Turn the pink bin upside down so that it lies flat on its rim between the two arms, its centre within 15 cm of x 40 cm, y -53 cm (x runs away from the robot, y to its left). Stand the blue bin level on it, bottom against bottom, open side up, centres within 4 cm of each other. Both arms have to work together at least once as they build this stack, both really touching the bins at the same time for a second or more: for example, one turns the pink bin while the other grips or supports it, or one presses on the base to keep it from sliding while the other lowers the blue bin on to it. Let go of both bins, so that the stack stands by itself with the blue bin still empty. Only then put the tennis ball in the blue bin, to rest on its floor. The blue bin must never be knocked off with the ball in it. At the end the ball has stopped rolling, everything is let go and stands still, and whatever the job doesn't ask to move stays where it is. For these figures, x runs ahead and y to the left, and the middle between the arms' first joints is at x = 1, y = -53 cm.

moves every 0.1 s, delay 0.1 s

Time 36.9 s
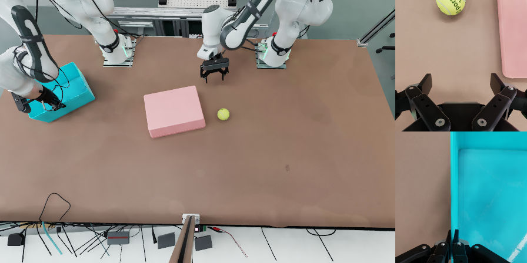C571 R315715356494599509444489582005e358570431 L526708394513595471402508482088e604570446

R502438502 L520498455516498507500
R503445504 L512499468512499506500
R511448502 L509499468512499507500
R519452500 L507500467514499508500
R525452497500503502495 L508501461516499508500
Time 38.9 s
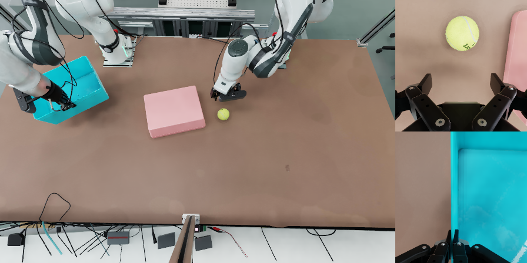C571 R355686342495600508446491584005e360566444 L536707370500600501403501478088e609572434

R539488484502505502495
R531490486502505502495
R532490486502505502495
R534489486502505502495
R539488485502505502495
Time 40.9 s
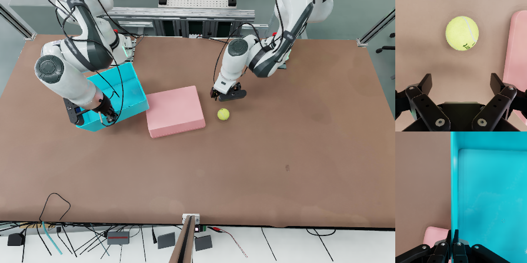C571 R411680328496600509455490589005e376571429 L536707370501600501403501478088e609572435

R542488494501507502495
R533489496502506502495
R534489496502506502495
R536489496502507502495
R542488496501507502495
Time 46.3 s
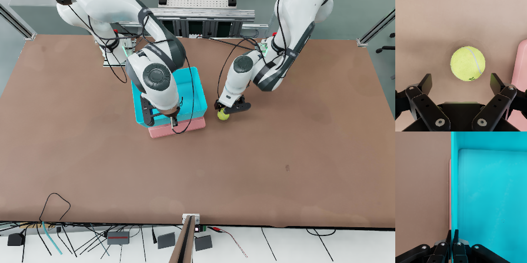C571 R476682329496599512475487596005e404592412 L542717357500600500403500476088e609577424

R501522500 L491544493
R501518501 L492536492
R500512501 L494525491
R500507501 L495519490
R500504501499500499540 L495513490500501499460
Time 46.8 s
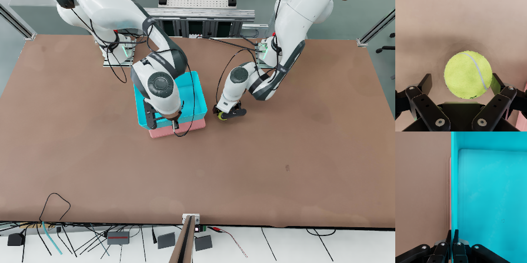C571 R476689328495599512475487596005e405594411 L541729358500600501403500477088e606583415

R500502501499500499540 L495510491500501499460
R500502501499500499539 L495508492500501499460
R500502501499500499526 L497509493500502499460
R500502501499500499513 L497506494500501498460e498507491
R499502501 L497506494500501499460
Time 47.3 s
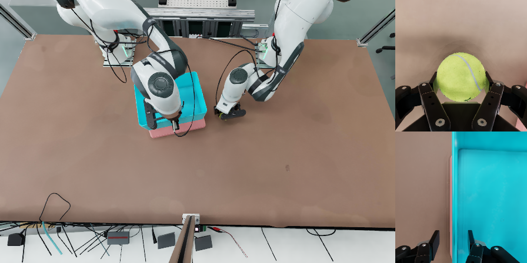C571 R477690328495599512475487596045e405594411 L541730357499600501403500477068e605583415

R499502502 L497506494500501499460
R498501503 L497506494
R498500503 L497506494
R498498503 L497506494
R499497502 L497506494
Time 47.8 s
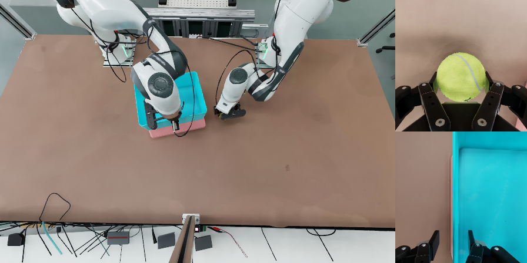C571 R476691328496599511475488596045e405593411 L541730357500600500403500477068e605583415

R500498501 L497506495
R501486499 L498491496
R501474497 L498477498
R498454494 L499453499
R495438492 L502432501
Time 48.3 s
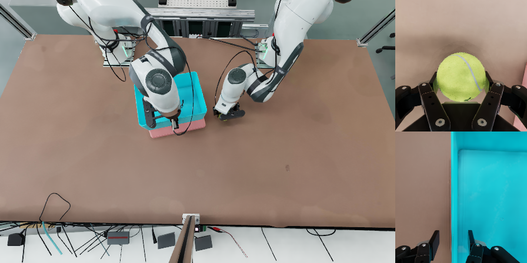C571 R476687329496599511475489596045e404592412 L539728355500600500403500477068e606583415

R483444490 L505426503
R472457489 L508427505
R463473490 L509435507
R468487492 L508454508
R465493495 L507459508502503500490
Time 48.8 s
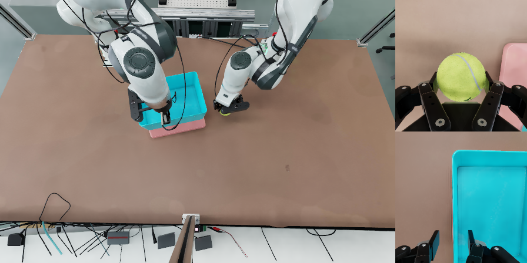C571 R470668326497599510477490597045e399587414 L538705353501600499403501476068e609575427

R462495497 L505459508503503501490
R457493498 L503454507503502501490
R464493499 L503460506502502501490
R462491498 L498457507502502501490
R461491498 L493456508502503501490
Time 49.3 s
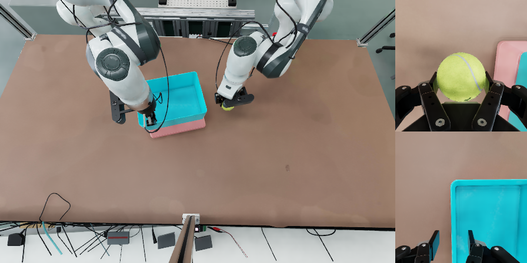C571 R456665323496599511477489597045e394583416 L539691354502600498403501475068e611571435

R457491497 L489452509503503501490
R465493497 L490461508503503502490
R464493497 L482465508503503502490
R463492496 L474469509503503502490
R458491495 L466469511503503502490
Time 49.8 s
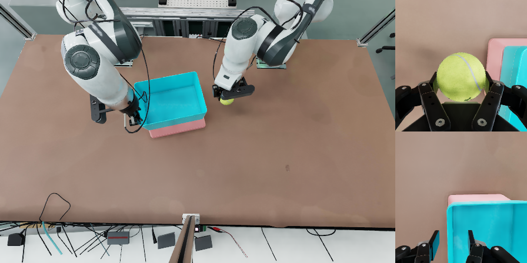C571 R443662322496599511477488597045e388579419 L534677354502600498403502476068e611570439

R466493496 L469476510503502502490
R465492496 L463483509504501502490
R464491496 L459489508504500501490
R459491495 L453492507504500501490
R466492495 L460495504503501500490
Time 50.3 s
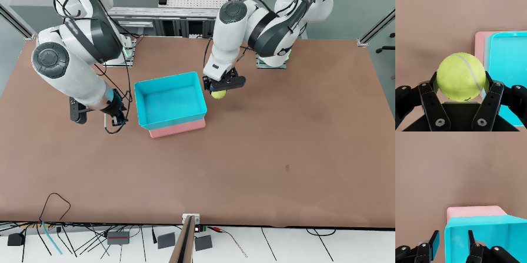C571 R429659320496599511477488597045e383576421 L523668357501600498403500477068e609571438

R478494497 L458497503
R490497499 L457499502
R498499500 L452498502
L460499502
L458501503
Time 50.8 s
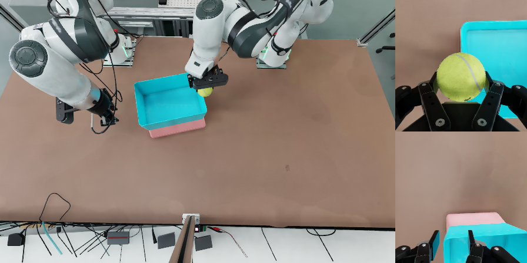C571 R422658319497599511477488597045e381575422 L508667358501600499403500477068e603576429

R500498498 L456502503
R500498498 L452502503
R500498498 L460502502
R501498498 L461510502
R500498498 L463517500
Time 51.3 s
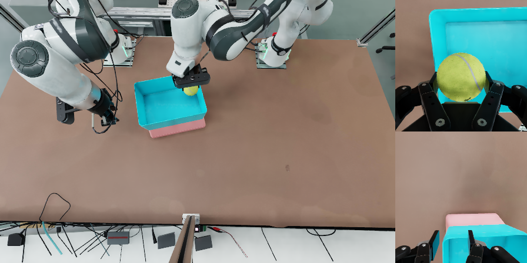C571 R422658319496599511475488596045e381575422 L492668359500600499403500478068e595583422

R500499498 L462522500
L467531500
L473538501
L480539500
R500501498 L486541498
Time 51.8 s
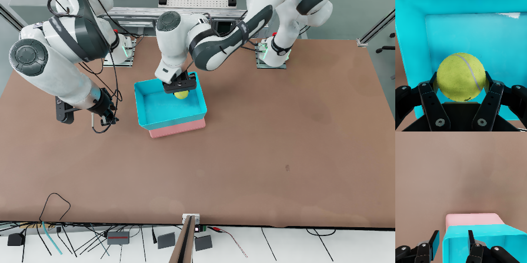C571 R422657319496599511475488596045e381575422 L482678360501600500403501478068e587592416

R500502498 L490539497
R500502498 L493536497
R500502498 L495525498
R501502498 L497521500
R501502498 L498518500
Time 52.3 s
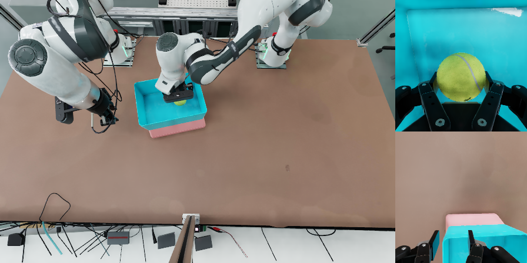C571 R422657319496599511475488596045e381575422 L479693359501600502403502477068e583598412

R501501499 L499516501
L499515501
L499514502
L500512501
L500511501
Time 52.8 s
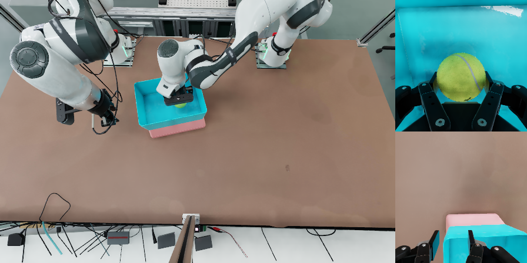C571 R422658319496599511475488596045e381575422 L479699359501600502403501477068e582600411

L500510501
L500510501
L499508502
L499506502
L499503502
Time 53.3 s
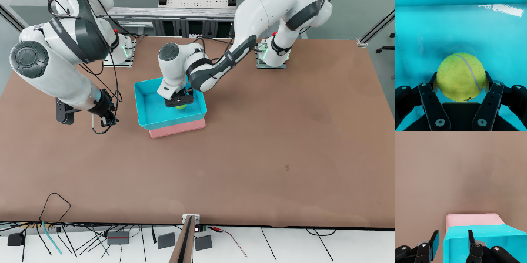C571 R422658319496599511475488596045e381575422 L479702359501600502403501477068e582601411

L499502501
hold
Le498496506
L500502501e498496506
L501501502
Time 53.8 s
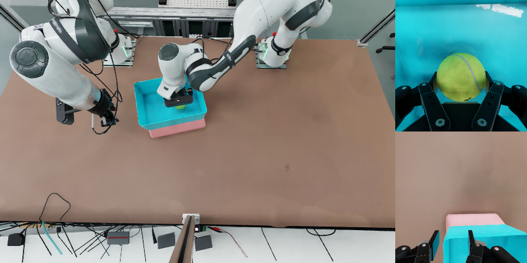C571 R422658319496599511475488596045e381575422 L478702359501600500403501478068e582601411

L502501502
L502501502
L502501502
L502501503
L502501503
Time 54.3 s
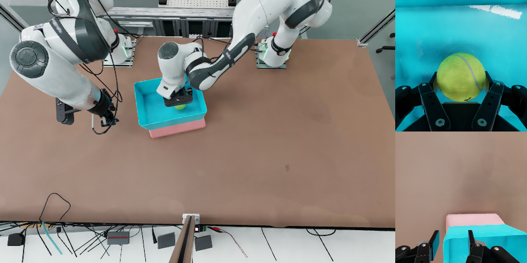C571 R422658319496599511475488596045e381575422 L478702358501600499403501477068e581601412

L502501503
L502501503
L502501503
L502501503
L502501503
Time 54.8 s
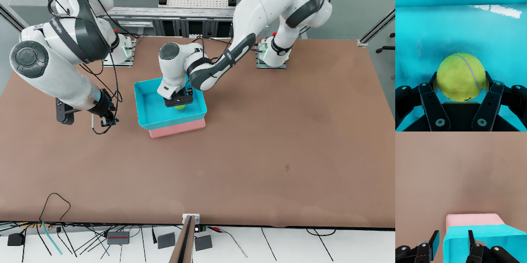C571 R422658319496599511475488596045e381575422 L478702358500600500403500478068e581600412

L502501503
L502501503501500499521
L502501503501500499521
L502501503501499499521
L501500502500499499514
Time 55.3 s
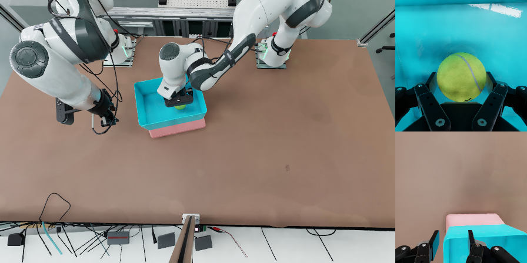C571 R422658319496599511475488596045e381575422 L479703359501600501402501478081e581600412

L499496498
L497493497
L497493496
L497494497
L497496497
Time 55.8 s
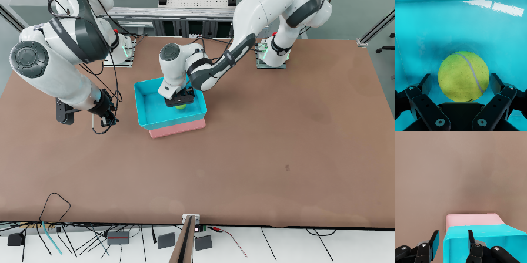C571 R422658319496599511475488596045e381575422 L479704360501600501402501478088e581600412

L498498498
hold
hold
L500489499
L500476499
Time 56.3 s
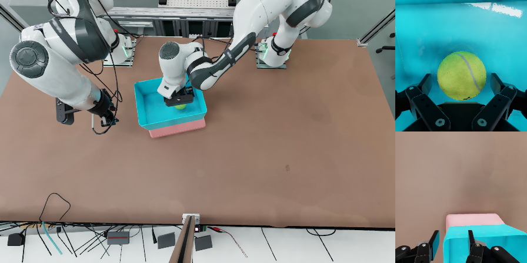C571 R422658319496599511475488596045e381575422 L479702359501600500403501478088e581599413

L499456499
L500439501
L501429503
L503426504
L514431503
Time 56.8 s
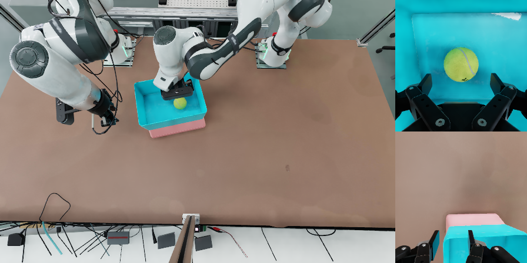C571 R422658319496599511475488596045e381575422 L479684358502600499403502476088e583595415

L524438502502503501500
L536456501502503502500
L544471500503503502500
L549484501502503501500
L554492503502503500500
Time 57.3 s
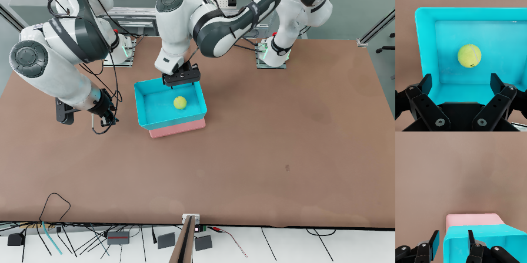C571 R422657319496599511475488596045e381575422 L487662358501600499403501475088e589586421

L554496505501504500500
L550497505500504501500
L539500505500503501500
L534500505499503501500
L529502505499503502500
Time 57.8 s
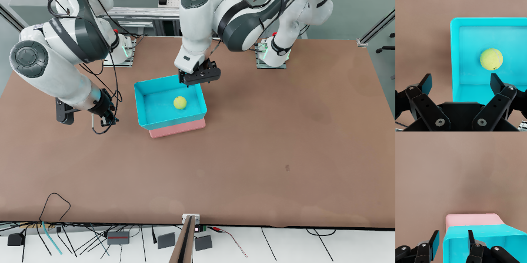C571 R422658319496599511475488596045e381575422 L503658358502600501403503475088e599578427

L525502504500503502500
L523502503500503502500
L520502502500503502500
L517503501499503502500
L515503501499503502500
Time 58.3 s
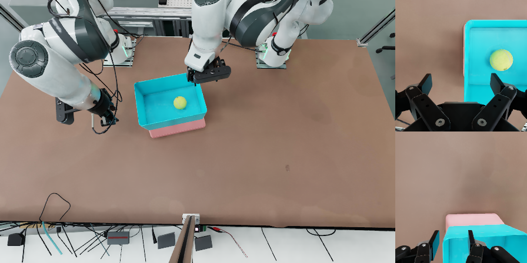C571 R422657319496599511475488596045e381575422 L511657359502600501403503475088e603574432

L514503502499503502500
L514503502499503502500
L514503501499503502500
L511504501500503502500
L509504501500503502500
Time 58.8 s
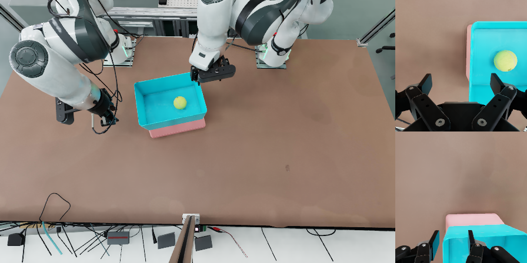C571 R422657319496599511475488596045e381575422 L514656359503600501403503475088e605573435

L506505500500503502500
L505505500499503502500
L505505500499503502500
L505505500499503502500
L505504501500502502500
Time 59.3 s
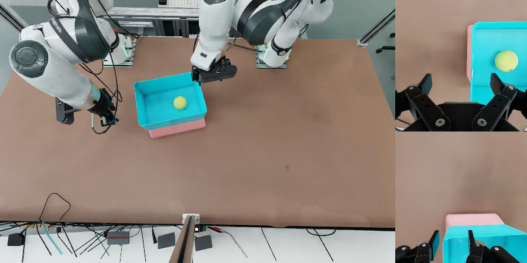C571 R422657319496599511475488596045e381575422 L515657359502600501403502476088e606572435

L504502501
L502500501
hold
L498499501
L497500500
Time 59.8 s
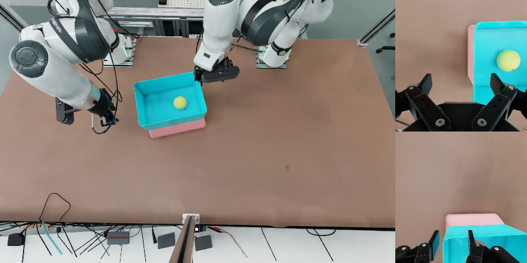C571 R422657319496599511475488596045e381575422 L517658359501600501403501477088e607571437

L498500500
hold
hold
hold
hold
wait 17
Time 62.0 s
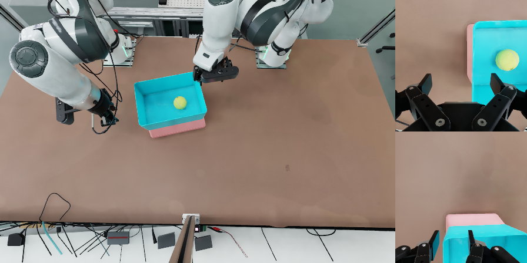C571 R422658319496599511475488596045e381575422 L516658359500600501403500478088e607571437

hold
hold
hold
hold
hold
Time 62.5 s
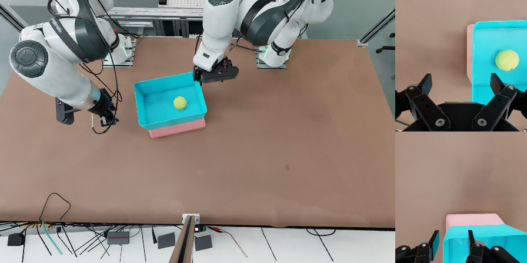C571 R422658319496599511475488596045e381575422 L516658359500600501403500478088e607571437

done
